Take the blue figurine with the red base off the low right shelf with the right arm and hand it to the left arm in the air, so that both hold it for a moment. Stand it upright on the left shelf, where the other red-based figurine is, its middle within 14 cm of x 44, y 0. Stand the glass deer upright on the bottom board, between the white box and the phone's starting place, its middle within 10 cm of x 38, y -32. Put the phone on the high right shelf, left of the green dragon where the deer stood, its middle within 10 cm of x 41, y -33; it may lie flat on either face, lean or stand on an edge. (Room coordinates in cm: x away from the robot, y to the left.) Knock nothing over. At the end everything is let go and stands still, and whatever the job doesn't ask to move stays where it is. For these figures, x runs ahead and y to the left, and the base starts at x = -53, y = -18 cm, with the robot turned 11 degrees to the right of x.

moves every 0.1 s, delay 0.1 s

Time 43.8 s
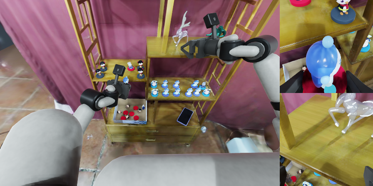C544 R555558390460533586590499543084e604576281 L480605375529546584595498468044e438598259

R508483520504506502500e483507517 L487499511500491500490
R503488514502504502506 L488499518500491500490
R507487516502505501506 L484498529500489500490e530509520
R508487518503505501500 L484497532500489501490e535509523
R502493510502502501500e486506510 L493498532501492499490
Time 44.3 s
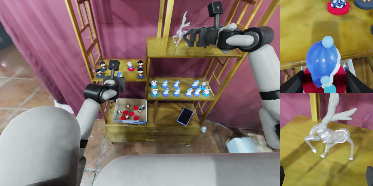C544 R559551399467527591594500534089e599577287 L472605385512547588599499487044e448602266

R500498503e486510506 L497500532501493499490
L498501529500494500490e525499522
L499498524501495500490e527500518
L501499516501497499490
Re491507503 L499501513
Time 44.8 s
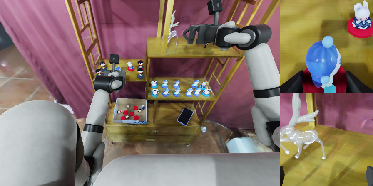C544 R559550400468526591594500533089e595578289 L470606397504546589600498496044e460602275

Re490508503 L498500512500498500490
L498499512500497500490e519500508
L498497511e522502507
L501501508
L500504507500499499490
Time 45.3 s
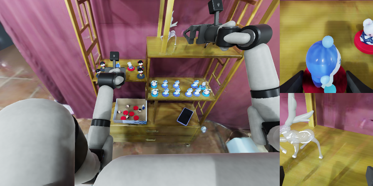C544 R559550400468526591594500533089e593580290 L470606402501546589600498499044e466602279

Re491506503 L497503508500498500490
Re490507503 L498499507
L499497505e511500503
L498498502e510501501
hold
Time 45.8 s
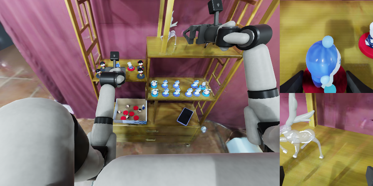C544 R559550400468526591594500533089e591581290 L468606405499545589600499502044e468601281

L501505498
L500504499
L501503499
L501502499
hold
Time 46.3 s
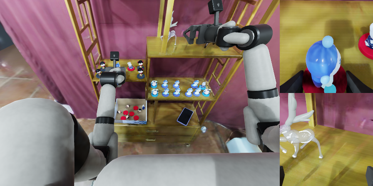C544 R559550400468526591594500533089e591581290 L468607404499546589600499502044e470601281

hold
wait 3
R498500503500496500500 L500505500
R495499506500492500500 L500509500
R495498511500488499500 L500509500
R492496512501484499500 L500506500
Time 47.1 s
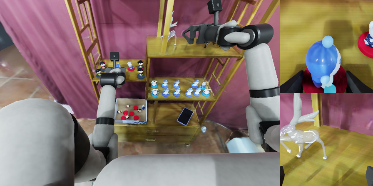C544 R558549402458526587590501543089e594578291 L469608404500546589600498501044e470602280

R490497513501482499496 L500503501500499500521e509502500
R491498513500483499500 L500502501500499500521e510502500
R492497513500483499495 L501502500500500500515
R491494513501482499500 L498502500
R492495513501482499500 L499497491
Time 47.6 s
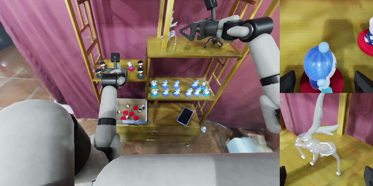C544 R552548408432525569571501570083e598566294 L469608404499546589600498502062e472602279

R491495513501482499500 L499493482
R493495510501487499500 L499492477
R494495506501492500500 L499495479e505509486
R492496503501494500500 L500497482e507508488
R495500503500496500500 L500498487
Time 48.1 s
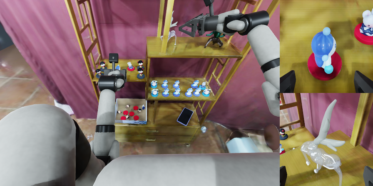C544 R549546412420525554556500583083e597557299 L468605395499546589600499502062e471605274

R497502502 L501497490
R498501501 L499497491
R498501501 L499498491
R498501501 L500500492
R498502501 L500500492
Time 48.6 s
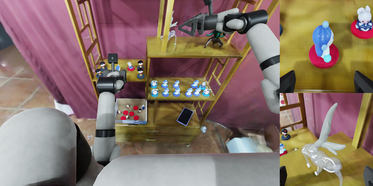C544 R549547413419525553555500584083e596556300 L469603391500545589600498501062e472607271

L499499492
L498499493
L499500496
L499502498
hold
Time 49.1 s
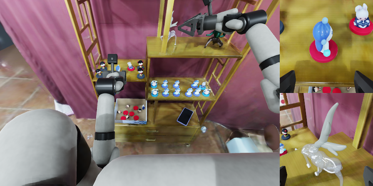C544 R548547413419525553554500584083e595555301 L469602389500546589600498501062e472607270

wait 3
R492503504
R484506509501499500500
R477507512
R477506513
R485501509
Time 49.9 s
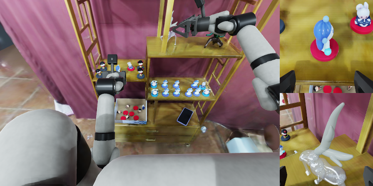C544 R541550417418526551553499585083e591555303 L469602389499546589600499502062e472607270

R488499507
R490500508
R491502508
R492501505
R495500505
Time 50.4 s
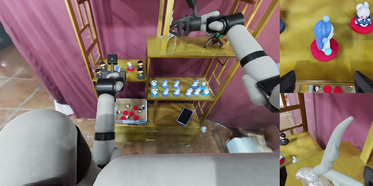C544 R535550419418525551553499585083e586554306 L469602389499546589600499502062e472607270

R495500505
R494500505
R493501505
R494500505
R495501503
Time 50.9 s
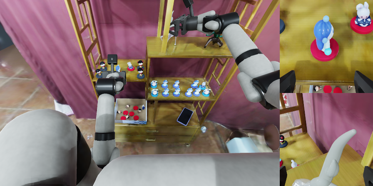C544 R532550422418525551553499585083e583553308 L469602389499546589600499502062e472607270

R498500502
hold
R502500501
hold
hold
R501500501500500500475
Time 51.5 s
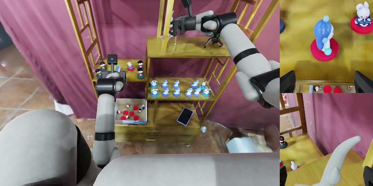C544 R532550422418525551553499585083e583553308 L469602389499546589600499502062e472607270

R501500500500500500475
R500501500500500500487
hold
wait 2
R500501500500500500485
R500501500500500500485
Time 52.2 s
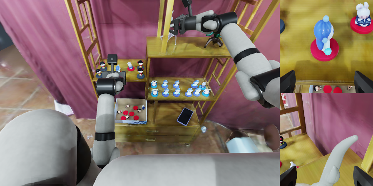C544 R532550422418525552553499585061e582552308 L469602389499546589600499502062e472607270

R500501500500500500486
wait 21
R500498500
R500496500
R501493499
R502490499
R501494499499500500460
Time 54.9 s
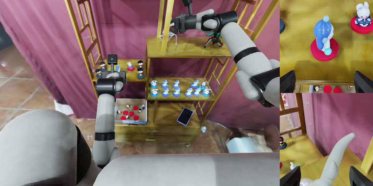C544 R532548422418525552553499585043e582552309 L469602389499546589600499502062e472607270

R501496499500500500464
R501498499500500500467
R501498500500500500467
R500499500500500500467
hold
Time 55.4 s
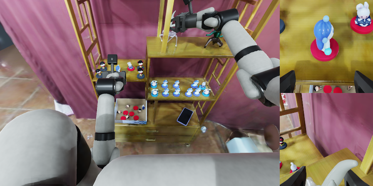C544 R532547422418526552553499585041e583551309 L469602389499546589600499502062e472607270

hold
hold
R501494499
R502489499
R502490499
R501494499
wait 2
